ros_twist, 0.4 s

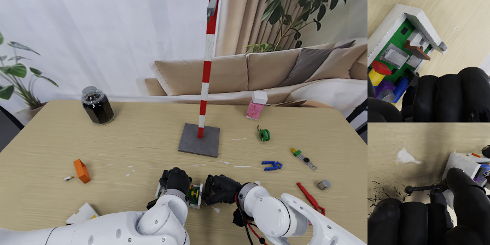R 357 -83 32, -10 89 -45, -83 17 53, 18, tips 13 -135 200, 20 -152 189, -4 -128 129, 4 -129 100, 23 -132 101. L 386 36 29, 5 26 -96, 98 -20 -1, 68, tips -41 112 201, -23 199 197, -21 139 96, -6 135 87, 10 128 81. Camera 161 -12 621, 68 1 -74, 0 -100 -1

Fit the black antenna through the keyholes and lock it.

right_twist: {linear: {x: 0.000, y: 0.000, z: 0.012}, angular: {x: 0.13, y: 0.69, z: 0.01}}
right_gripper: {position: 0.000}
right_thumb: {thumb_x: 0.000, thumb_y: 0.000, thumb_z: 0.000}
right_index: {index_x: 0.000, index_y: 0.000, index_z: 0.000}
right_middle: {middle_x: 0.000, middle_y: 0.000, middle_z: 0.000}
right_ring: {ring_x: 0.000, ring_y: 0.000, ring_z: 0.000}
right_little: {little_x: 0.000, little_y: 0.000, little_z: 0.000}
left_twist: {linear: {x: 0.000, y: -0.001, z: 0.008}, angular: {x: 0.00, y: 0.00, z: 0.00}}
left_gripper: {position: 0.024}
left_thumb: {thumb_x: 0.000, thumb_y: 0.000, thumb_z: 0.000}
left_index: {index_x: 0.000, index_y: 0.000, index_z: 0.000}
left_middle: {middle_x: 0.000, middle_y: 0.000, middle_z: 0.000}
left_ring: {ring_x: 0.000, ring_y: 0.000, ring_z: 0.000}
left_little: {little_x: 0.000, little_y: 0.000, little_z: 0.000}
